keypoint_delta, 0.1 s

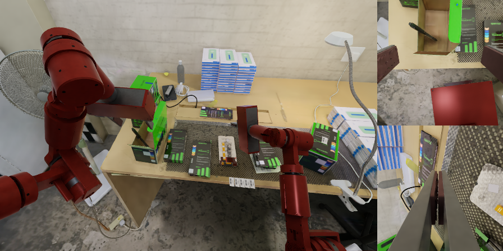R 189 542 547, -14 61 78, 10 80 -60, 1. L -161 373 381, 5 91 42, 99 1 -13, 90. Base. Head 0 45. Camera 629, -1 71 71, 100 1 0

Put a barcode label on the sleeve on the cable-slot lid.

R497503552498514489497506493 L500500500504500500495500500 B500500500
